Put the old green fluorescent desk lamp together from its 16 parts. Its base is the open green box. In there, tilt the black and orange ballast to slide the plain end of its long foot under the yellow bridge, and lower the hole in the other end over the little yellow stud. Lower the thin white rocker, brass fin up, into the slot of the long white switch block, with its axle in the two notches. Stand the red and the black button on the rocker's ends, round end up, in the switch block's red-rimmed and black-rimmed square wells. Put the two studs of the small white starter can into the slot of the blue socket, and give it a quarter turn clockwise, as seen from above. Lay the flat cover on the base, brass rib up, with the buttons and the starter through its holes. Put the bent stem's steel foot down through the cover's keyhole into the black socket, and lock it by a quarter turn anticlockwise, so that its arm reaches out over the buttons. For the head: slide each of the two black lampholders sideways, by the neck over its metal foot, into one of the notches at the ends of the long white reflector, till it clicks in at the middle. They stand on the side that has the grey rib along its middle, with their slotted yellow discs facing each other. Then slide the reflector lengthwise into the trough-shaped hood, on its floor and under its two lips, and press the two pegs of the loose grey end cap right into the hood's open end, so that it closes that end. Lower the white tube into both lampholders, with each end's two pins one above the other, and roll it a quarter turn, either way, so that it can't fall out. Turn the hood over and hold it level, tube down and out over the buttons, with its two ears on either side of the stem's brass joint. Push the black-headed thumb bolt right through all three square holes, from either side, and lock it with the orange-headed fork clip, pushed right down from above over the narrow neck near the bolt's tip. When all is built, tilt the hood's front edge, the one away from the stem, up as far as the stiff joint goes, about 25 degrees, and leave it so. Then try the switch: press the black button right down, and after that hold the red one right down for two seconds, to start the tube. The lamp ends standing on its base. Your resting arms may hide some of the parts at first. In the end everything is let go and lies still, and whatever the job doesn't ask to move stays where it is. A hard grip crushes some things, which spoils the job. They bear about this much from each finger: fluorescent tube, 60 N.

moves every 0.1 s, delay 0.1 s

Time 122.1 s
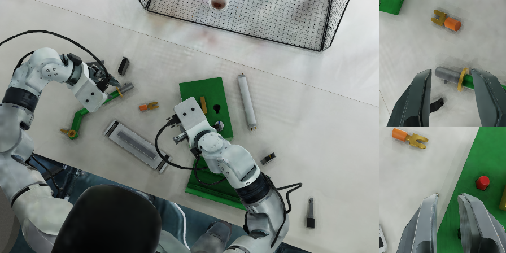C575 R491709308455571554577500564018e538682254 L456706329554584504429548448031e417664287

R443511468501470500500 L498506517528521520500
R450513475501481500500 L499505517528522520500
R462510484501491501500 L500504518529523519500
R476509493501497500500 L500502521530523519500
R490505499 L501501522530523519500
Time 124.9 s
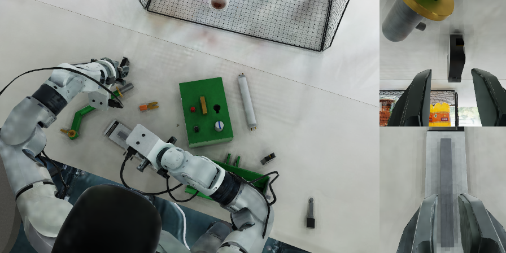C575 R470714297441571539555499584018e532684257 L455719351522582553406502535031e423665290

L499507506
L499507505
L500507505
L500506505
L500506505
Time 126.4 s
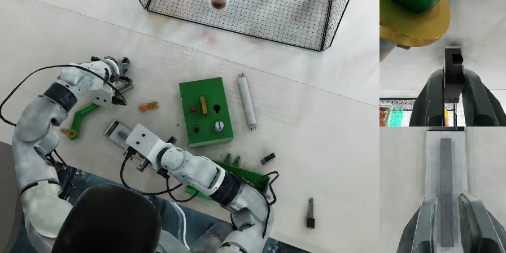C575 R470714297441571539555499584018e532684257 L456723353521582553406502535012e427667292

L500500500500500500489
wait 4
R500500500500500500513 L500498500
R500500500500500500513 L500497500
R500500500500500500508 L500496500
L501495500
L502489499
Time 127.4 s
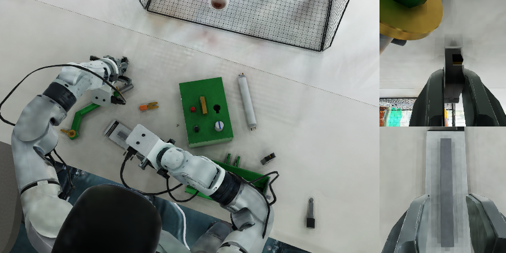C575 R470714297441571539555499584031e532684257 L455722354521582554406501534012e425666291

L502484499
L499476487495491490490
L498471474491483481490
L501475467487477473490
L508480467487477470490
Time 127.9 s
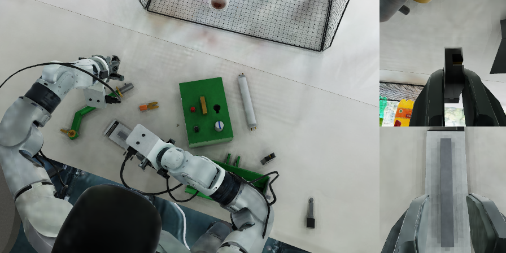C575 R470714297441571539555499584031e532684257 L451714345523584550403521511012e417664286

L508483472487475469490
L506483475488474469490
L506485476488474469490
L504486476488474470490
L504487477488473470490
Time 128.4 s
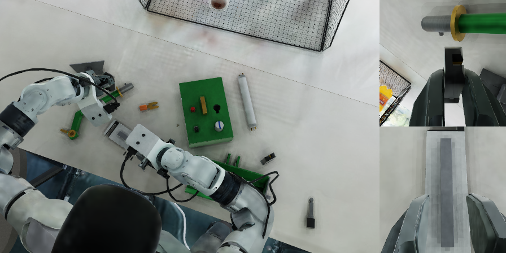C575 R470714297441571539555499584031e532684257 L450711334536581546420552470012e407662277

L504487477488473470490
L504489478488473470490
L503490478488473470490e491478480
L502491478488473470490
L502490480489473470490
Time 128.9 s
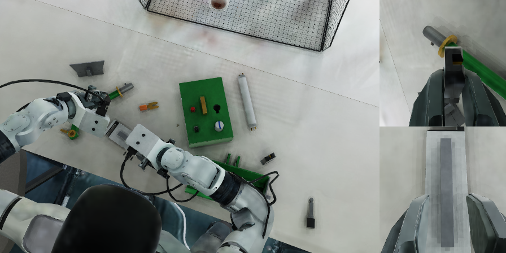C575 R470714297441571539555499584031e532684257 L447709323548572550473566430012e402652267

L504489482490473470490
L503494479488473469490
L500499476486472469490
L496502474484471470490
L495504473483471471490
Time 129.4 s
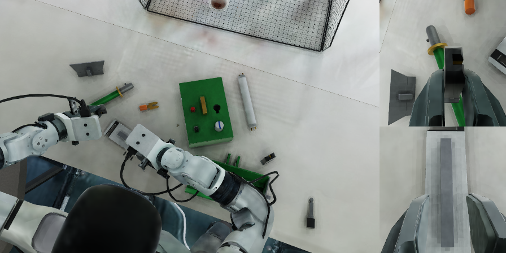C575 R470714297441571539555499584031e532684257 L448705315554560559525556421012e404641265

L493506472483471472490
L492507471484471472490
L491508471484471472490
L493510473485474475490
L493511475486477478490
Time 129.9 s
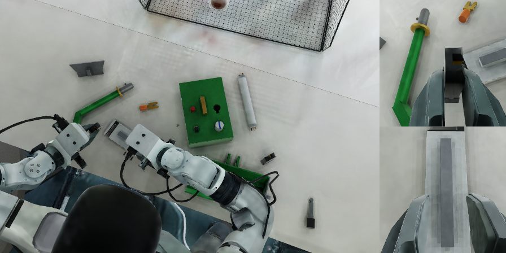C575 R470714297441571539555499584031e532684257 L445707304550550570575515435012e403644264

L494512479489483484490
L495513482492488489490
L497510487495494495490
L497507491496498498490
L497505493497499500490
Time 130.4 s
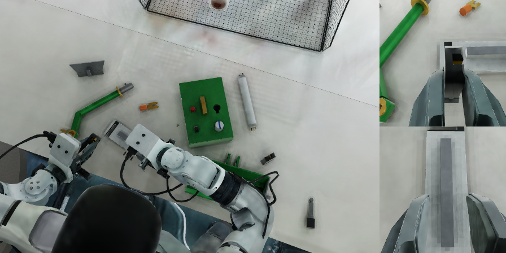C575 R470714297441571539555499584031e532684257 L444710301547548574584501445012e400649263

L497505493497499500490
L497505493497499500490
L498505493497499500490
L499503495
L500502497
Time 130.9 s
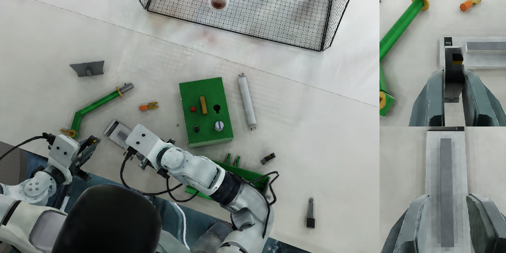C575 R470714297441571539555499584031e532684257 L443711300547550573584500446012e400650263

L500501498
hold
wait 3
R494506503
R489511506
R488514508501500500500
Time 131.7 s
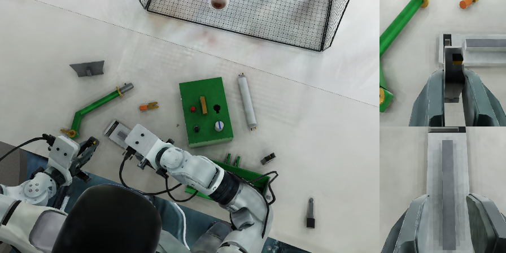C575 R468716298441571539555500584031e531685258 L443711299547550573584500446012e400650263

R491512507
R493510506
R495509504
R496508504
R495507504
